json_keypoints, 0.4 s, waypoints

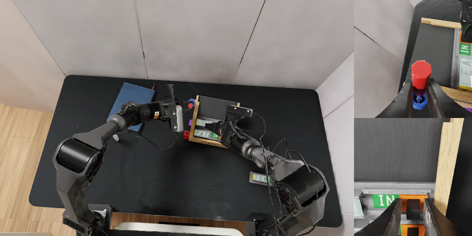R 371 -160 102, 50 -8 -86, -16 -99 0, 23. L 411 -8 197, 40 -83 -39, -82 -13 -56, 14. Camera -15 18 1012, 41 2 -91, 5 -100 1
{"right": {"points": [311.0, -150.3, 205.2, 374.3, -139.0, 101.7, 367.6, -181.5, 101.8]}, "left": {"points": [363.4, 91.3, 243.9, 397.3, -10.5, 187.6, 424.9, -6.2, 206.3]}}

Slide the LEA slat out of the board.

{"right": {"points": [311.6, -152.2, 204.1, 374.1, -140.9, 100.1, 367.4, -182.5, 100.1]}, "left": {"points": [365.0, 94.0, 240.2, 404.8, -6.3, 186.7, 421.3, -3.6, 197.7]}}
